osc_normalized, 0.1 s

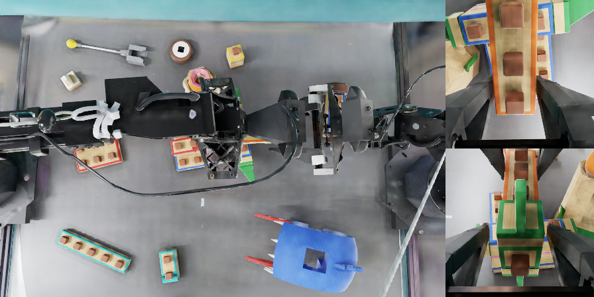R 85 -121 146, -4 94 -34, 100 6 7, 47. L 81 -23 150, 6 -6 -100, -100 -6 -6, 31. Camera -13 -23 721, 12 0 -99, 2 -100 0

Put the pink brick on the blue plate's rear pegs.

[0.002, -0.082, 0.030, -0.002, -0.022, -0.016, -0.43, 0.000, 0.000, 0.000, 0.000, 0.000, 0.000, 1.00]
